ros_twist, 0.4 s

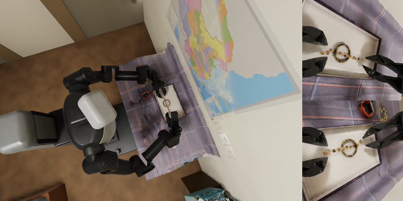R 499 -67 37, 14 63 -77, 97 -22 0, 27. L 494 92 37, 19 -62 -76, -96 -29 0, 27. Camera 294 -182 1309, 7 21 -98, 95 -32 0

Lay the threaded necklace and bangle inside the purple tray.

right_twist: {linear: {x: 0.001, y: -0.022, z: 0.049}, angular: {x: 0.00, y: 0.01, z: 0.01}}
right_gripper: {position: 0.035}
left_twist: {linear: {x: -0.001, y: 0.020, z: 0.052}, angular: {x: 0.00, y: 0.02, z: 0.01}}
left_gripper: {position: 0.034}
